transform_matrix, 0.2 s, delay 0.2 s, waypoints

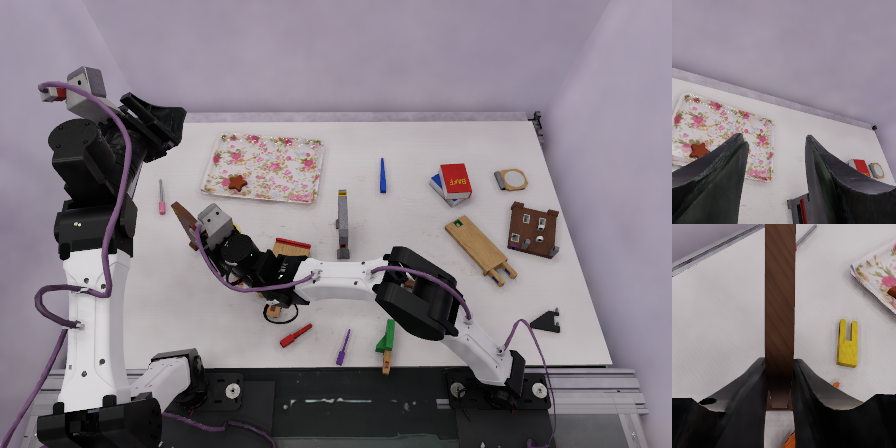R 274 284 125, 64 73 -24, 75 -66 1, 14. L 346 295 426, 99 -12 -2, -9 -85 51, 44. Camera -189 24 952, 53 -1 -85, 0 -100 0
right matrix: 0.153 0.752 0.642 0.274 0.188 -0.660 0.728 0.284 0.970 0.009 -0.242 0.125; gripper: 0.014
left matrix: 0.083 -0.091 0.992 0.346 0.508 -0.853 -0.121 0.295 0.857 0.514 -0.024 0.426; gripper: 0.044

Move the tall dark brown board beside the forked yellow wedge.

right matrix: 0.146 0.750 0.645 0.275 0.172 -0.662 0.730 0.284 0.974 0.005 -0.226 0.119; gripper: 0.000
left matrix: 0.101 -0.096 0.990 0.346 0.504 -0.853 -0.134 0.294 0.858 0.512 -0.037 0.425; gripper: 0.042
